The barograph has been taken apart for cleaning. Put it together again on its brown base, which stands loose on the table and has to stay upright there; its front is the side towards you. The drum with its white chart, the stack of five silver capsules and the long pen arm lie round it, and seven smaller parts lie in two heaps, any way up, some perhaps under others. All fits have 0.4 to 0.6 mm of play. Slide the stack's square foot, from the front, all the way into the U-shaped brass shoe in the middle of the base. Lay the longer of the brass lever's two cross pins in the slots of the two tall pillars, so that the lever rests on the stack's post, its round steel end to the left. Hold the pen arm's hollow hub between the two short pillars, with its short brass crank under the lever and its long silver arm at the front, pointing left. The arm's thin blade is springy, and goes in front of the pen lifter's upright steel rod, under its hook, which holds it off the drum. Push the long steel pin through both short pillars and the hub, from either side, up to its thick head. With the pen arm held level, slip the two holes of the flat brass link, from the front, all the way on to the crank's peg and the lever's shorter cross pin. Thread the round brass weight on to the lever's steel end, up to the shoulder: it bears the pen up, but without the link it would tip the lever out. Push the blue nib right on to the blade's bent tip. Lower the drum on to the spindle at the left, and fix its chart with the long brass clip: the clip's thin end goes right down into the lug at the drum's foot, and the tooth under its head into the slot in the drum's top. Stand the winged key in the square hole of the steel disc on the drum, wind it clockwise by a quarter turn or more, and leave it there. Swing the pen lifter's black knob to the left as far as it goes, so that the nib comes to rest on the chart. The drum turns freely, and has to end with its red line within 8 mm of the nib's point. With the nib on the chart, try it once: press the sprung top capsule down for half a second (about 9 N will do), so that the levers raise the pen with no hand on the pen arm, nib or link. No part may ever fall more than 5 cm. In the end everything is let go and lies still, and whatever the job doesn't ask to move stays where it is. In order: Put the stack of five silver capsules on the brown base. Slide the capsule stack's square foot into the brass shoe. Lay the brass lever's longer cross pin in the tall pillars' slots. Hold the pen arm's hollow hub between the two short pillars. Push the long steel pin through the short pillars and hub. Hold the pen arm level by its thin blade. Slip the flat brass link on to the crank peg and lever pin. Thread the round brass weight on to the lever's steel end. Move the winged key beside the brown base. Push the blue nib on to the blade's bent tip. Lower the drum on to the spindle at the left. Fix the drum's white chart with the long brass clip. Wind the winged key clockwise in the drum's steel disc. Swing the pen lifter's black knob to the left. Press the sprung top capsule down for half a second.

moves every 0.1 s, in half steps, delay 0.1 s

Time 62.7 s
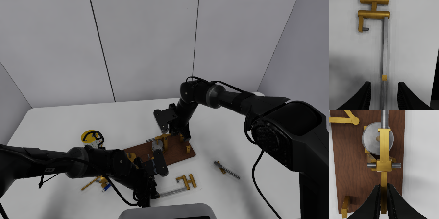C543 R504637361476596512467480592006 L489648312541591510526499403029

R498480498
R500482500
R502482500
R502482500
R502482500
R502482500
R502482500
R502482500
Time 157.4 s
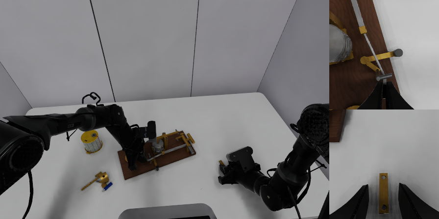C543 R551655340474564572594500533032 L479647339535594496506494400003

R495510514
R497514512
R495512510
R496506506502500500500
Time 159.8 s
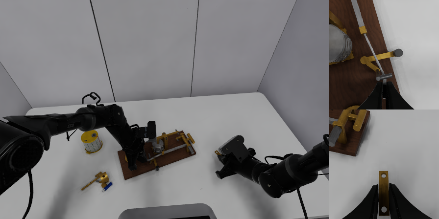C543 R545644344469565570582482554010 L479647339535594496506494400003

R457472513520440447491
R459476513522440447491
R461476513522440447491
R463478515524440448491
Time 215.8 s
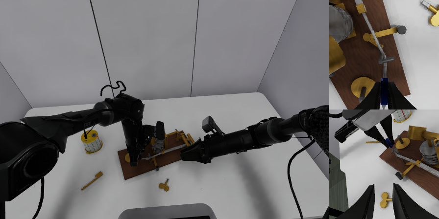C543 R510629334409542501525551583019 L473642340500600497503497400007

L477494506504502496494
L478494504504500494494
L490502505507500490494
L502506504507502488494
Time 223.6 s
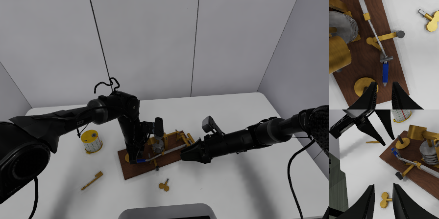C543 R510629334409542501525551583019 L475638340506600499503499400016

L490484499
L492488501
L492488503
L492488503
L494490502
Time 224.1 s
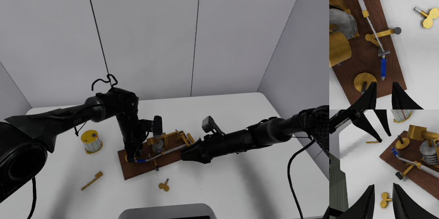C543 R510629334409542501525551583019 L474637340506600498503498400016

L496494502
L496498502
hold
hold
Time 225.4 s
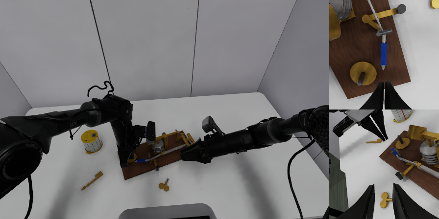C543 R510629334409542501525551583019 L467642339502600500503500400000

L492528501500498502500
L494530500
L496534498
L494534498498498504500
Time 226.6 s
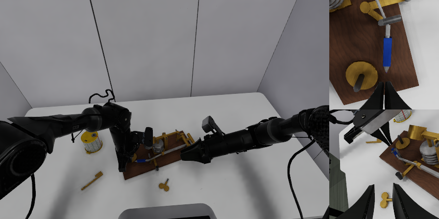C543 R510629334409542501525551583019 L465648340500600501503501400000

L502516496
L502516498
L502512498
L502508498
L502502498
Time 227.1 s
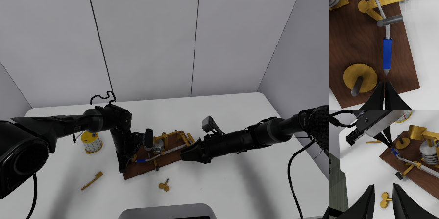C543 R510629334409542501525551583019 L465650340500600500503500400000

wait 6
L500498500
L500496500
L504496498498500502500
L508496497
L512496501
L512496501
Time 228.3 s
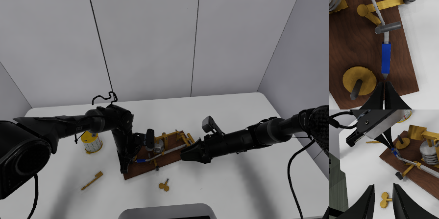C543 R510629334409542501525551583019 L465650339500600500503500400000

L508496501
L506494500
L508494503
L508494503
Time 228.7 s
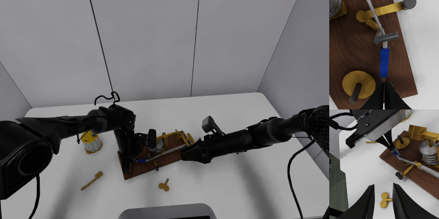C543 R510629334409542501525551583019 L467650339499600500503500400000

L506498502
L506502502
L506500502
L506498502
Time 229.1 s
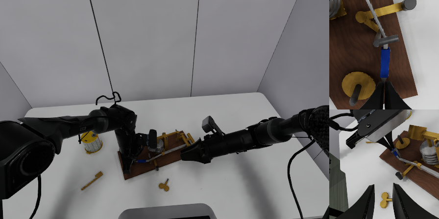C543 R510629334409542501525551583019 L467651339499600499503499400000

L506496504
L506496504
L506496504
L504496504
L504496502
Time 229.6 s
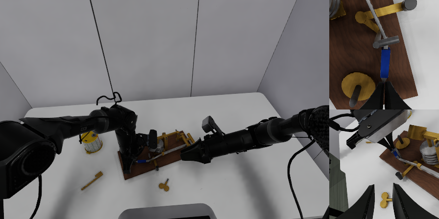C543 R510629334409542501525551583019 L467651339498600499503499400000

L504496502
hold
hold
hold
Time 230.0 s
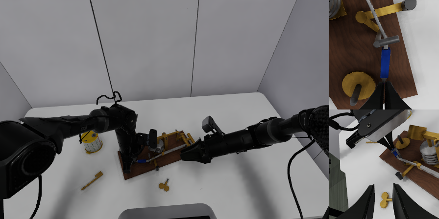C543 R510629334409542501525551583019 L467651339498600499503499400000

hold
L492494503504498496500
L483488507507498492500
L483488507505498492500
L480470501502498496500
L475456492498498502500
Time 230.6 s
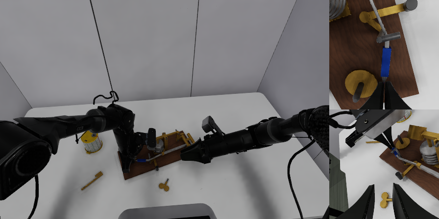C543 R510629334409542501525551583019 L467649340501600501503501400000

L477464492
L478478494
L482492499
L482494499
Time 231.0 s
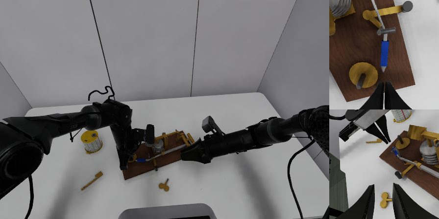C543 R510629334409542501525551583019 L466645340501600501504501400000

L484494499
L484494499
L486496499
L490498499
L494500498
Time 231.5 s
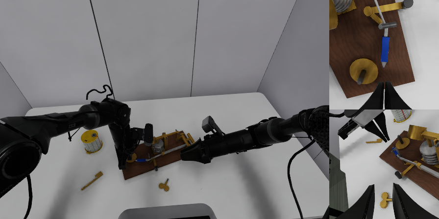C543 R510629334409542501525551583019 L465644340501600501504501400000

L496502498
hold
hold
hold
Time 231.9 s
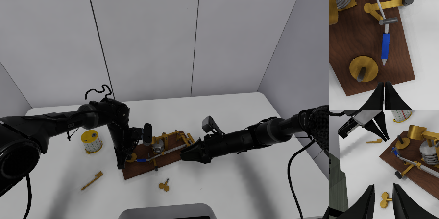C543 R510629334409542501525551583019 L464644340501600501505501400000

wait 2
R473532512500512476495 L485480481500488476500
R446562524498524450495 L469458462499478454500
R430578527499538436493 L456444449503464438500
R432576527503548434495 L458438449507456432500
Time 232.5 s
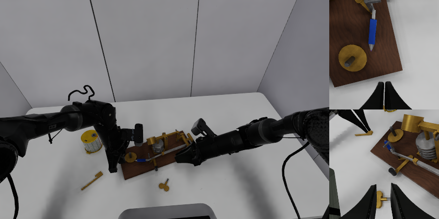C543 R505636335418557505537546580013 L459640334513599499511497401000

R440554522514556441495 L457440453513452435500
R447532518524560448500 L459444461519448439500
R449498512537566463495 L456450471526444448500
R449472508546568475500 L452454476531440456500
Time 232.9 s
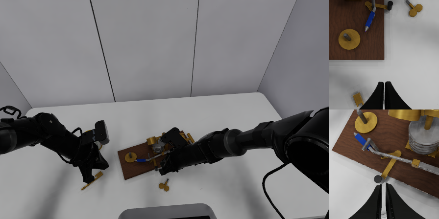C543 R493646336447580529570522569001 L451631324545588513537495407000

R452444494554570496500 L447462482533438464500
R457424483559568510500 L445468486532440470500
R479488488541548511500 L466476497522460480500
R498558498523528508500 L488482505513480487500
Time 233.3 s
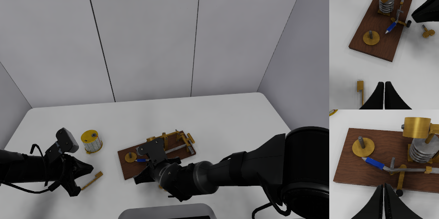C543 R485641333466572560589503546000 L443626320552575541562500422000

R510564507510512503500 L499488510505492492500
R508534507506504502500 L499494508502496496500
R502500506506500500500 L500496506
R501490508508502501500 L500496506
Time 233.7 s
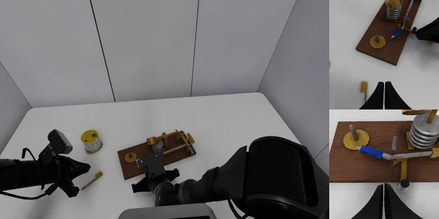C543 R484649331471567569593503536000 L442624320552571549568501427000

R503492508506502500500 L500496506
R503490508506502500500 L502496504
R502494506 L502498502
R502496504
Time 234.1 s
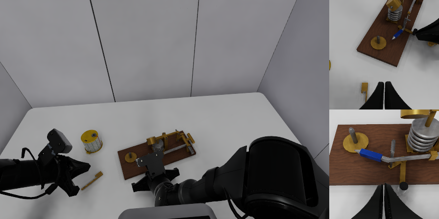C543 R484648332472565570593502536000 L442624320552570549569501427000

hold
hold
hold
hold
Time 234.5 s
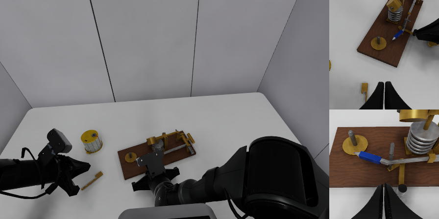C543 R484648333472565571593502536000 L442624320552570550569500428000

R501510512
R500516524
R500518530
R496510522
R501508514500502502500
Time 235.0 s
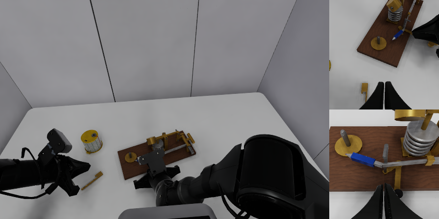C543 R485650335472565571593501536000 L442624320552570550569500428000

R505508508
R511508509500502500500
R515508509
R516506507
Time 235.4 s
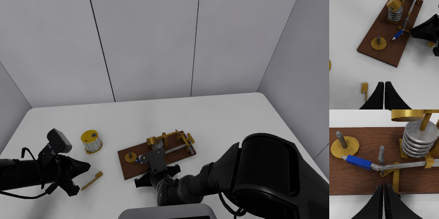C543 R486651337472564571594501535000 L442624320552570550569500428000

R516502505
R516500503498500500500
R514500503
R510500503500500500500
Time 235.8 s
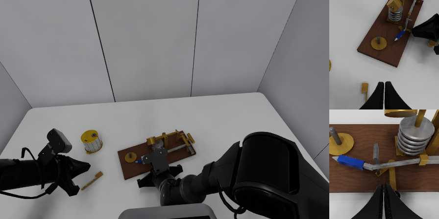C543 R487652337472565571593500536000 L442624320552570550569500428000

R508500503
R508500505
R508498505
R508498505
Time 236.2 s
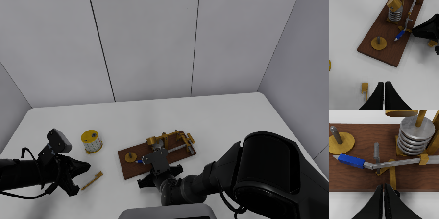C543 R488652337472565571593500537000 L442624320552570550569501428000

R508500505
R508500505
R508498505
R508498505
R506500504
R506500504
R506500504
R506500504
R506500504
R499488480496498498500 L505492538496516504528
R495476456492492495500 L512484575493532510528
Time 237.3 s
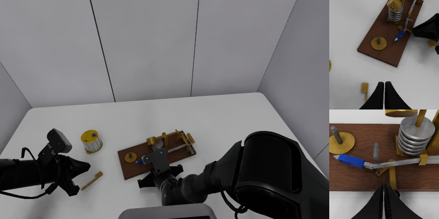C543 R488652337471565571593501537000 L442623321552570550569501427005

R511460481480470493500 L503490600487540515540
R525452510469448490500 L490502602482540521537
R541440541471436492500 L471522596478536526540
R550432554478432494500 L459534591476532530530
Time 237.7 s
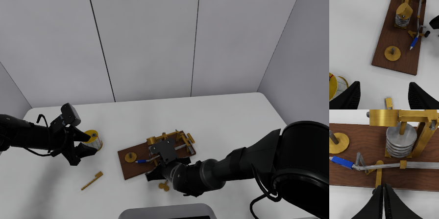C543 R495645339467573559589503546000 L440621340553576537554503416061

R558430554488436499500 L448546584475526534517
R564430551496438502500 L442554580475522534506
R569430545504444506500 L437560571475516536500
R573430542505448508500 L435564565477512534500
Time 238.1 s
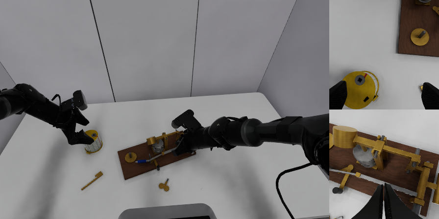C543 R508636350455578543575507566000 L432626355544587522542502409085

R580438536508446507500 L455562541486508525500
R586446528508446505500 L476556522493506516500
R593450519510442503500 L493530508497502508500
R595454511512442503500 L498508506502500504500
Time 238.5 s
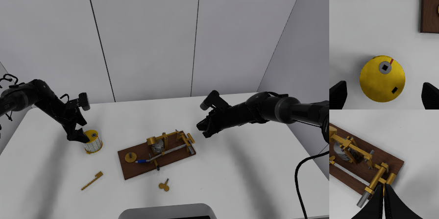C543 R529625361442573535558506582000 L423637363532594512538499407085

R586480502512444503500 L500498506
R574508498512450505500 L502498504
R537516491506462504500
R503508488504474502500
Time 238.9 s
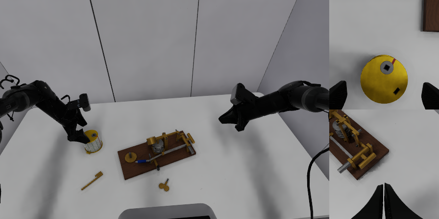C543 R547623364434570527539501592000 L423638364532594512538499408085

R481496489502482502500
R475492490500484502500
R473492490500486502500
R473494490500486502500
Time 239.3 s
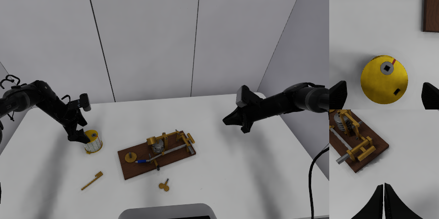C543 R549624364433570525535500594000 L423638364531594512538500408085

R479496490498488502500
R486498493500492502500
R494500498
hold
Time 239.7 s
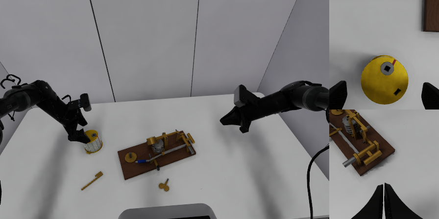C543 R547623363431569521530500595000 L423638364531594512538500407085

hold
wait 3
L506516502502500498500
L510530505502498496500
L514538503
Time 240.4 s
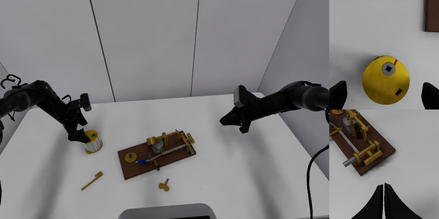C543 R546623363431569521530500595000 L423638365530594514538501408085

L514542499498498494500
L514542497496500496500
L510540497
L508532495
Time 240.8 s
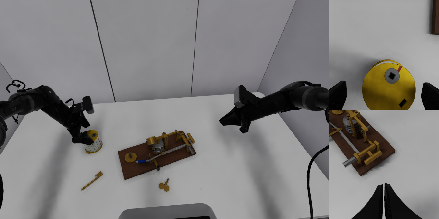C543 R546623363431569521530500595000 L424643366531594516539502408085

L508530495
L509530493
L509532493
L507528492
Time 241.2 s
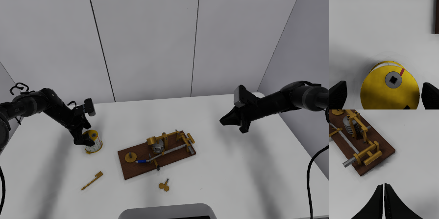C543 R546623363431569521530500595000 L425645366531594516539503408085

L505522492
L503518490496502500500
L503516490
L503516490
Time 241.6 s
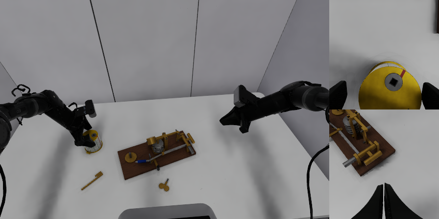C543 R546623363431569521530500595000 L425647366531594516539503408085

L503516490496500500465
L503514490496500500465
L502512494496500500478
L500510496496500500487
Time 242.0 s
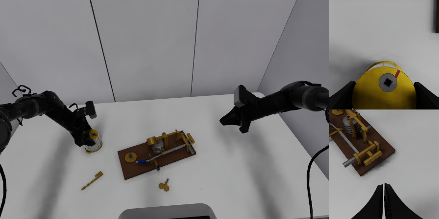C543 R546623363431569521530500595000 L425647365531594515539502408064

L500510496496500500487
L500508496498502500487
L500508496
L500508496
L500508496
L500508496
L500508496
L500508496
L500508496
L500508496
L492472495498498500490
L484434493498498502490
L490410493
L502388498500498502490
L525404494494474506490
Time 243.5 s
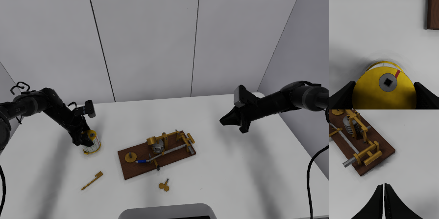C543 R546623363431569521530500595000 L425644363530595510538498408064

L547432483485450511490
L564454481485432513490
L565464487489426515490
L559462488495422516490
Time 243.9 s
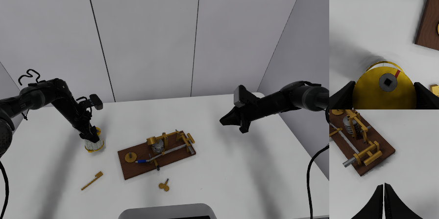C543 R546623363431569521530500595000 L432638360521598506560492421064

L555460486501420516490
L553456486507418515490
L555452488513418515490
L555450492519418511490
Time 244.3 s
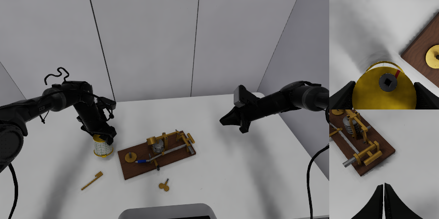C543 R546623363431569521530500595000 L443638355505600505588497453064

L555448492523420508490
L553444492530420504490
L553442494534420503490
L555438494538422497490
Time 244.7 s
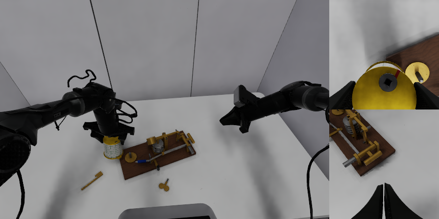C543 R546623363431569521530500595000 L452635351492599512600509496064

L557436494543424493490
L548446496541436489490
L540458501537448487490
L524486506525470490490
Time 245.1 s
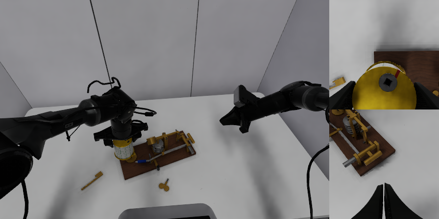C543 R546623363431569521530500595000 L462632348483596523593508536064

L512506507515486493490
L503500510510496495490
L501490512508500497490
L503478514508500497490
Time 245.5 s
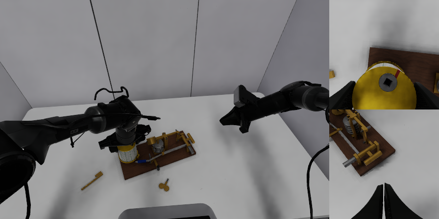C543 R546623363431569521530500595000 L463635347482595526590504544064

L501478512508500497490
L501478512508500497490
L501478512508500497490
L501480512506500496490
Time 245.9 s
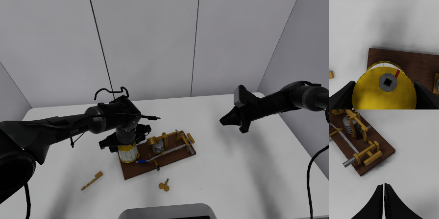C543 R546623363431569521530500595000 L464635348483595527590504544064

L499482508506498498490
L499482508
L500484506
L502490504
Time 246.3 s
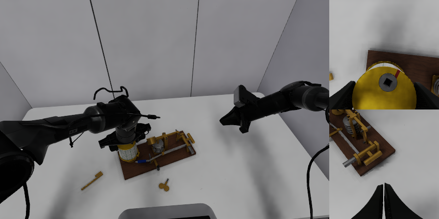C543 R546623363431569521530500595000 L464634348483594529590503544064

L502494502
hold
hold
hold
